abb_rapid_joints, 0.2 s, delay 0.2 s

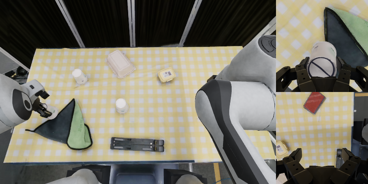R joints 1 -40 -1 -152 -1 112 46, 332 -254 315, -1 -1 -100, -100 0 1, 85. L joints 20 -3 13 -157 2 153 27, 335 467 104, 0 0 -100, -64 -77 0, 57. Camera 143 -7 879, 37 2 -93, 5 -100 0
T_ROB_R: MoveAbsJ [0.8,-40.1,-0.5,-152.2,-1.1,111.5,45.8], vmax, fine, tool0;
T_ROB_R: g_MoveTo 84.9;
T_ROB_L: MoveAbsJ [20.0,-3.4,13.5,-156.6,1.6,153.0,26.7], vmax, fine, tool0;
T_ROB_L: g_MoveTo 57.2;

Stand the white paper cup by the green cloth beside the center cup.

T_ROB_L: MoveAbsJ [14.1,2.7,7.1,-150.8,-1.3,153.3,-8.5], vmax, fine, tool0;
